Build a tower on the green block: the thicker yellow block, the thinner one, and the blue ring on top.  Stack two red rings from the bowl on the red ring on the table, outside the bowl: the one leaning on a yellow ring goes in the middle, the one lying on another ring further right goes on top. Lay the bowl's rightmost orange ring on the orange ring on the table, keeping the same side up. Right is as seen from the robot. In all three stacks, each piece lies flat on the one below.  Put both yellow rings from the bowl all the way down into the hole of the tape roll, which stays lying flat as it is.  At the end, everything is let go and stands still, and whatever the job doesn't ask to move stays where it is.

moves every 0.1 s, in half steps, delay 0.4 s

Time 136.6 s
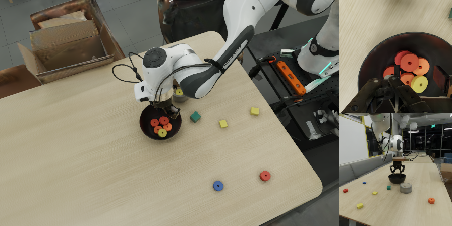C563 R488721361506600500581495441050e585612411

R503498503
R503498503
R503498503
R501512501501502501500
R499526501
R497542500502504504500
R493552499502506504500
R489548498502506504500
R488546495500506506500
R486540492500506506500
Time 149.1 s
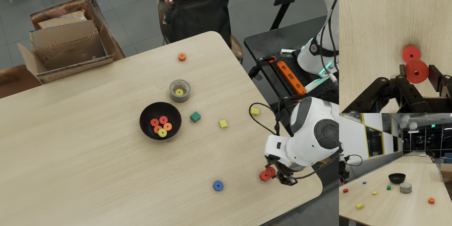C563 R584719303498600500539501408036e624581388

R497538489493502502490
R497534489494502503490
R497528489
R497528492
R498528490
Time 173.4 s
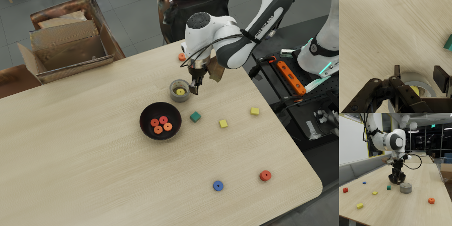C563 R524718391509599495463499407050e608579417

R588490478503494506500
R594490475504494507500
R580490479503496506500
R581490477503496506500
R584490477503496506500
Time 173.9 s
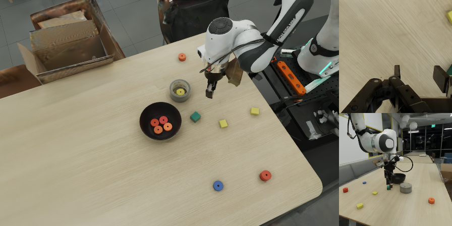C563 R539719387508600496467499406050e615574417

R591490476504494507500
R577490479504496507500
R580490476502494507500
R583490476502494507500
R590492474502494507500
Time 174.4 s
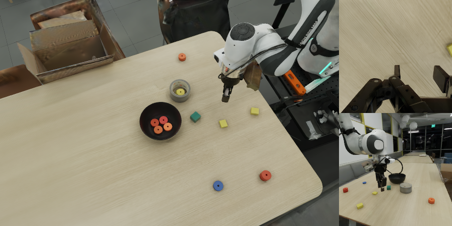C563 R554720383506600497471499404050e622570416

R576490477502496507500
R577490476502496507500
R573490478502494507500
R570492478502494507500
R553490481500496506500
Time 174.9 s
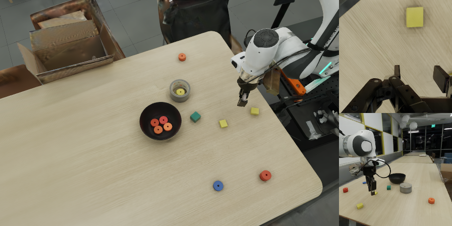C563 R569721379504600499476500403050e629567416

R539500484500498506500
R526506486500498506500
R522514488500498506500
R519516488
R515516487500498503500
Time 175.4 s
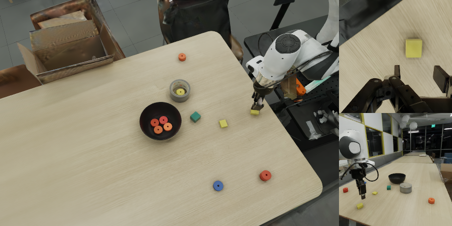C563 R581722375502600500480500402050e634565416

R508518488
R502520489
R500524489
R497526489
R497524489
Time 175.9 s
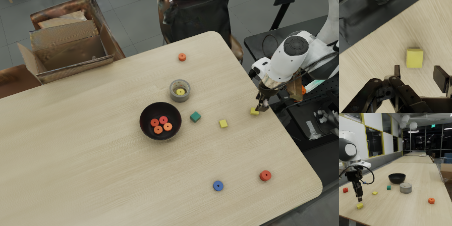C563 R585724375500600500482500402050e635565415

R495518490
R494512489
R492506488
R492504488
R491504486
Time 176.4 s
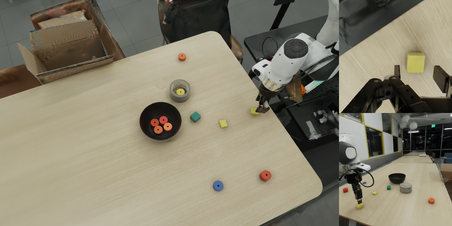C563 R586727375500600499482500402050e632566413

R492504488
R494504492
R496504496
R497502500
hold
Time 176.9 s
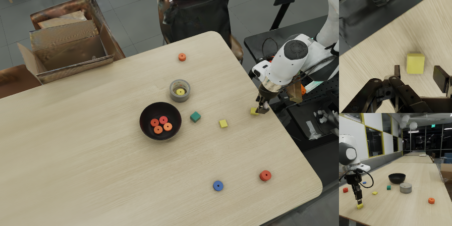C563 R586728374500600500482500402050e631567413

hold
hold
hold
R503510500
R503520500
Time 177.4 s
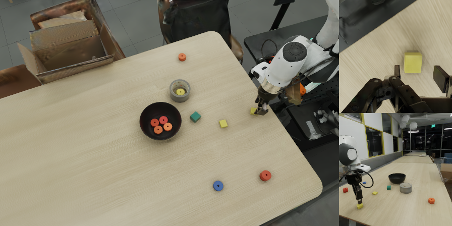C563 R585728373500600500482500402050e630568412

R503520500
R503526500
R501526499
R499524499
R499520499
R499520499
R499520499
R500516497
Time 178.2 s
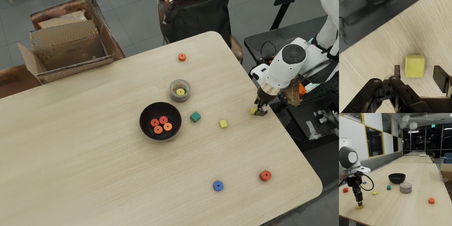C563 R586732374500600500482500402050e627569410

R500514497
R500512497
R499508499
R499506499
hold
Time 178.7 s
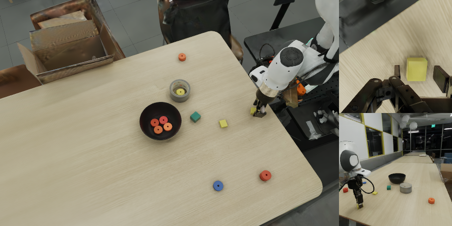C563 R586735374500600500482500402050e625571407

hold
hold
hold
R501500499500500503460
R501500499500500503460
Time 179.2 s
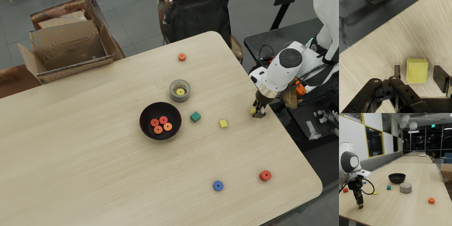C563 R586736374500600500482500402050e624572407

R501500499500500500460
R503500500500500500462
R500500503500502500471
R500500503500502500473
R500500503500500500473
R501500501500500500473
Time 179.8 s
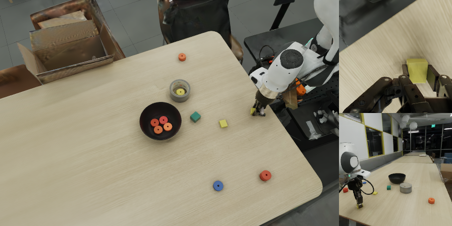C563 R586736373499600500482500402028e624572406

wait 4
R501488501
R500476503
R490450502500486500490
R480426501500474500490
R453420500501464499490
R426424500501462499490
R418438497501464499490
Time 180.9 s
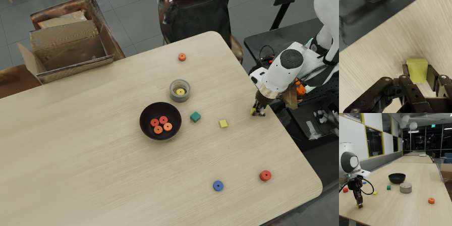C563 R585736373499600500482499402028e624572406

R412450495501464499490
R412458492501464496490
R418464489501466496490
R413466485501464496490
R410468482500464494490
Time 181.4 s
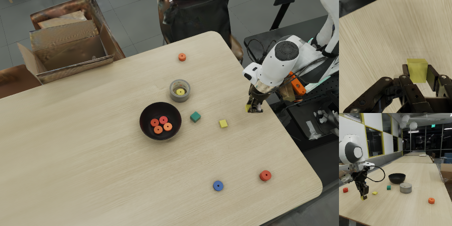C563 R576726372498600499500499400028e628568413

R414474483500464494490
R410476482500464494490
R409476481500464494490
R413476479500466494490
R410476479500464494490
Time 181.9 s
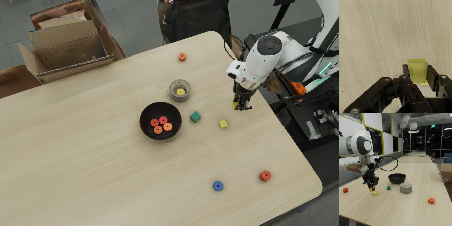C563 R560719371497600500520500402028e626569414

R407474479498462493490
R412474481498464493490
R409474481498464493490
R413476479498464493490
R421478479498466493490
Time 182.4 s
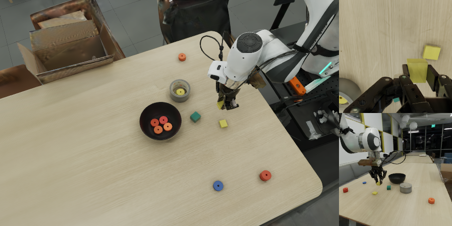C563 R544715370497600500539501408028e620571415

R441484481498474493490
R453496483498476496490
R463506484498476496490
R467512486498476496490
R470512488500478494490
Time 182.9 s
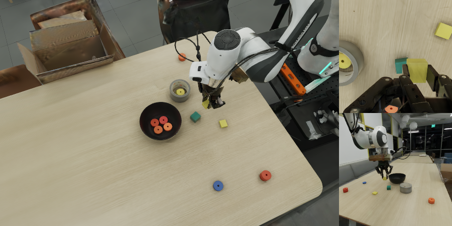C563 R529711368498600500556501417028e614575415

R476506491500484494490
R481504494500488497490
R488504495500490497490
R491508495500492497490
R491510495500492497490
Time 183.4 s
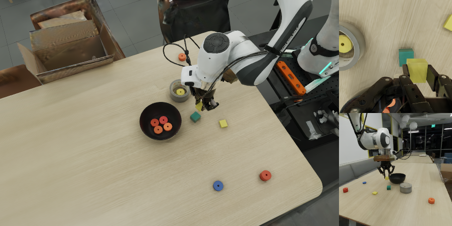C563 R523713367499600500564500423028e609579414

R491506495499492499490
R490502493499494499490
R490496493499494499490
R490492493497494500490
R490492493497494500490
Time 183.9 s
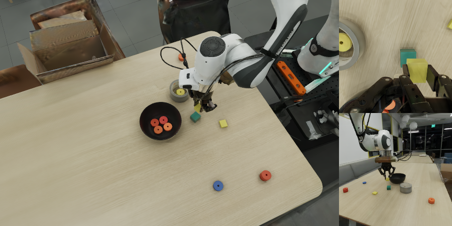C563 R523716367500600500565500424028e607581413

R490490493497494500490
R491492495
R494496497
hold
hold
